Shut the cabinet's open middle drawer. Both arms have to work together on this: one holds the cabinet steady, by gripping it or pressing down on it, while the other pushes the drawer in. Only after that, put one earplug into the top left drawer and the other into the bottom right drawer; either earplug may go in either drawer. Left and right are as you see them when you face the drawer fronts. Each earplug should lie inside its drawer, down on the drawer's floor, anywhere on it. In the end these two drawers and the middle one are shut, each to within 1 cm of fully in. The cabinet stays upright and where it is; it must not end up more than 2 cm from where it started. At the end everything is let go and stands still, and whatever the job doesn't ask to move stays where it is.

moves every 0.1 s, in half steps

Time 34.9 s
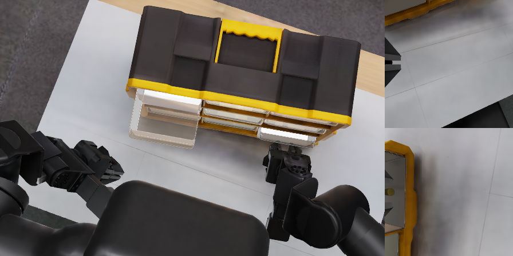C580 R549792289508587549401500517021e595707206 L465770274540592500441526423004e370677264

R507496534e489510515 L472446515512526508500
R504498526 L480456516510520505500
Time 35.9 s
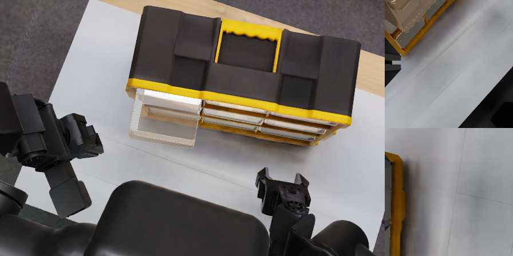C580 R547787274509587549401500517059e598702195 L459742283530595502412528461004e373639280

L503450529513520506500
L518458525513522506500
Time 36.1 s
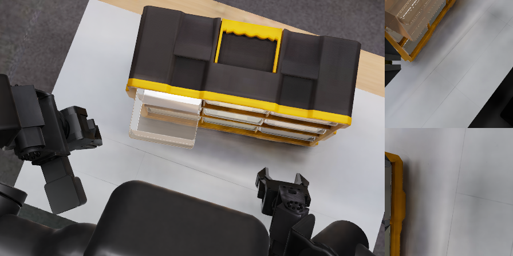C580 R547787274509587549401500517059e598702195 L460737286527596504409527469004e374635280

L529454525515530507500
L553460527517532504500e492584512
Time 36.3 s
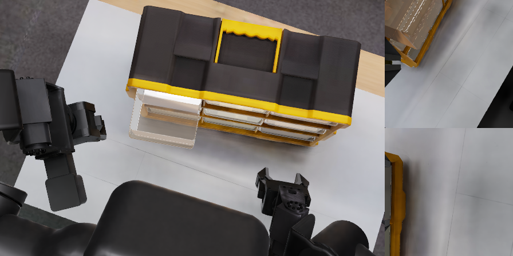C580 R547787274509587549402500517059e598702195 L463732288524597506405525482004e374638282

L562474523515532507500
L573490517512528504500
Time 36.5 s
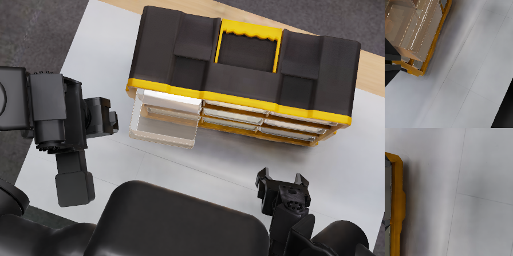C580 R547787274509587549402500517059e598702195 L468730291523597509403524492004e378642287

L575502510512530508500e622442629
L573506500508528505500e615462604
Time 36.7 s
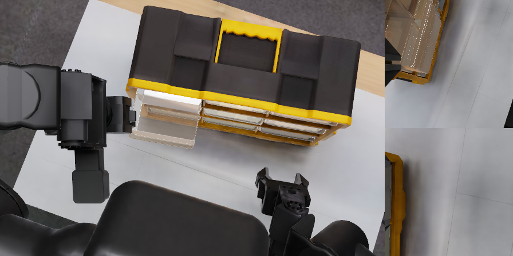C580 R547787274509587549402500517059e598702195 L476730292521597511402521502004e389637299

L539504496504516500500
L526502501504510500500
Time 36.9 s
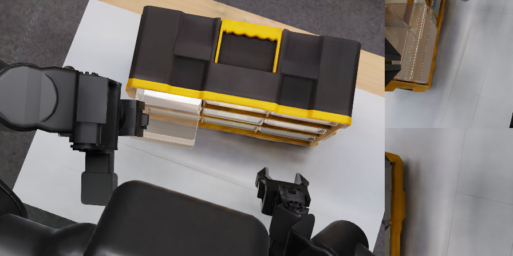C580 R547787274509587549402500517059e598702195 L479731292522597511402521508004e395635304

L527504504503510503500
L530504506503510503500
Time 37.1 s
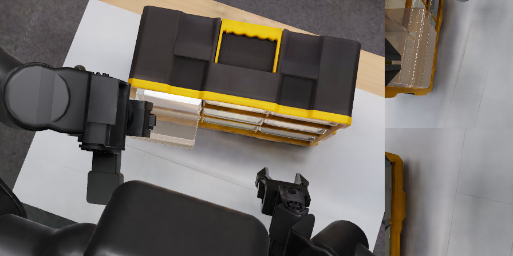C580 R547787274509587549402500517059e598702195 L482731292521597512403519512004e399634307

L526502505505508502500
L520502503503508501500
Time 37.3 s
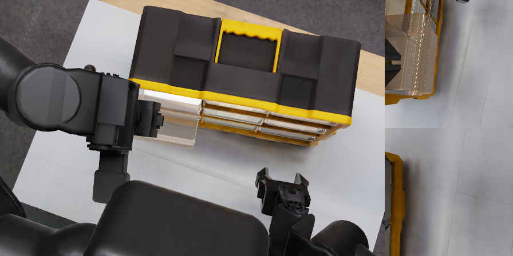C580 R547787274509587549402500517059e598702195 L484731293520597513403519515004e403634309

L514502503503506501500
L512502504
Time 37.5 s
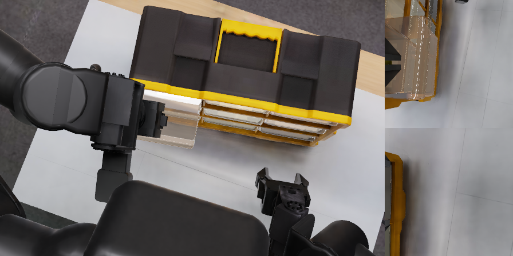C580 R547787274509587549402500517059e598702195 L486731293520597513403518517004e405633310

L513502501503504501500
L511502502503506501500
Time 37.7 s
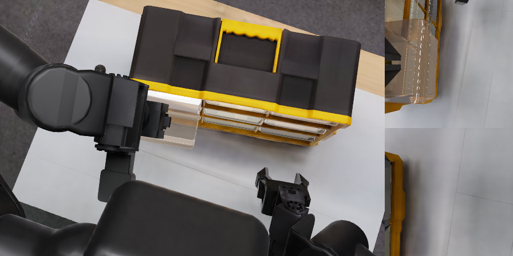C580 R547787274509587549402500517059e598702195 L487731293520597514403518519004e407633310

L512500504e511508506
L508500503e504508505
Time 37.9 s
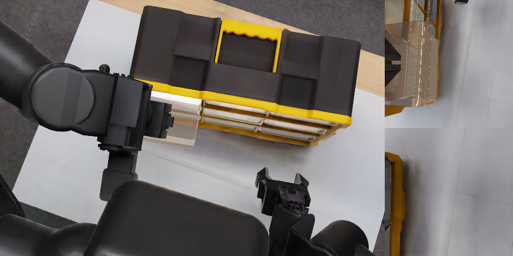C580 R547787274509587549402500517059e598702195 L488731293520597514404517520004e408634311

hold
hold
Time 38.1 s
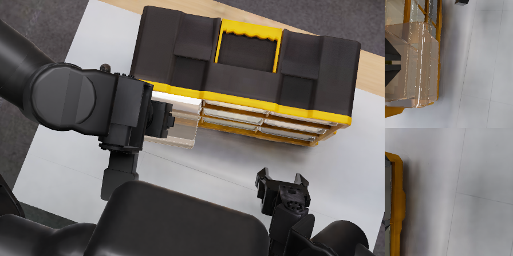C580 R547787274509587549402500517059e598702195 L488731294520597514404517520004e408634311

hold
L503528503498500505500
L504554505495500510500
